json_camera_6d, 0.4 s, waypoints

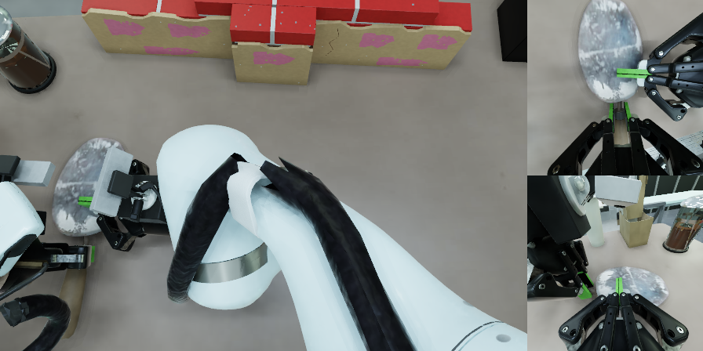R -249 40 622, -91 -2 41, 14 -95 28, 0. L -263 112 613, 21 14 97, 98 -1 -21, 23. Camera 650, -1 -27 -96
{"right": {"position": [-0.249, 0.040, 0.622], "rotation": [-0.381, -0.315, -0.869, 0.144, -0.949, 0.281], "gripper": 0.000}, "left": {"position": [-0.263, 0.112, 0.613], "rotation": [0.016, -0.990, 0.142, 0.979, -0.013, -0.206], "gripper": 0.023}}

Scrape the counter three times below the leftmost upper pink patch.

{"right": {"position": [-0.246, 0.034, 0.632], "rotation": [-0.387, -0.315, -0.867, 0.141, -0.949, 0.282], "gripper": 0.000}, "left": {"position": [-0.262, 0.104, 0.616], "rotation": [0.017, -0.990, 0.138, 0.978, -0.012, -0.207], "gripper": 0.000}}
